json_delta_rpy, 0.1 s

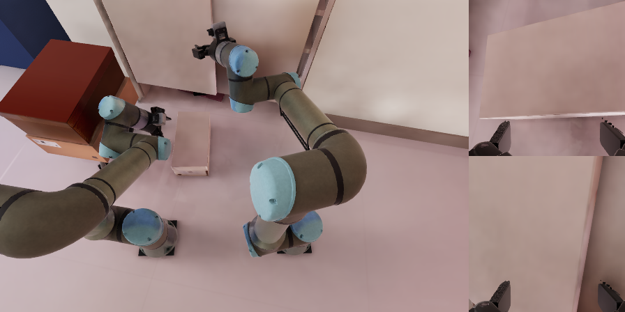R 609 59 432, 82 38 -43, 43 -91 0, 87. L 419 242 155, 32 -38 -87, -94 1 -34, 88. Camera -189 -9 1041, 48 -3 -88, -2 -100 2

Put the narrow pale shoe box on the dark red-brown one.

{"right": {"position": {"x": -16.5, "y": -2.3, "z": -14.8}, "rotation": {"roll": -1.2, "pitch": 1.0, "yaw": 4.1}, "grip": 0.82}}
